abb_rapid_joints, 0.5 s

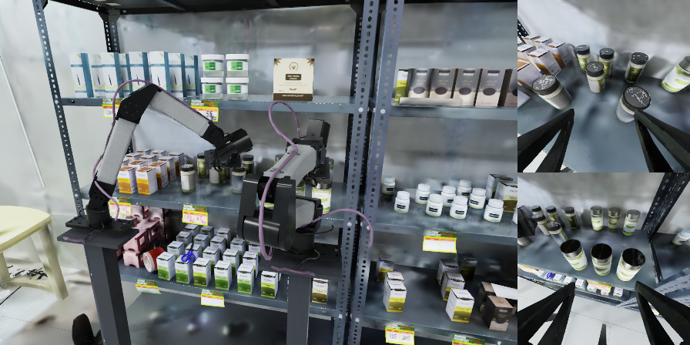R joints -11 15 22 -38 -21 -12, 206 -289 179, 86 20 -48, 22 -98 0, 80. L joints -56 115 80 -30 -62 -63, 362 38 145, 84 33 -43, 37 -93 0, 78. Camera -730 -366 477, 93 22 -31, 23 -97 0
T_ROB_R: MoveAbsJ [-11.4,14.7,22.2,-38.2,-21.4,-11.7], vmax, fine, tool0;
T_ROB_R: g_MoveTo 79.7;
T_ROB_L: MoveAbsJ [-56.0,115.1,79.5,-30.3,-62.0,-63.1], vmax, fine, tool0;
T_ROB_L: g_MoveTo 77.8;

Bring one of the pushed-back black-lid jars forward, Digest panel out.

T_ROB_R: g_MoveTo 80.5;
T_ROB_L: MoveAbsJ [-55.9,132.0,101.4,-39.8,-70.6,-66.0], vmax, fine, tool0;
T_ROB_L: g_MoveTo 76.6;
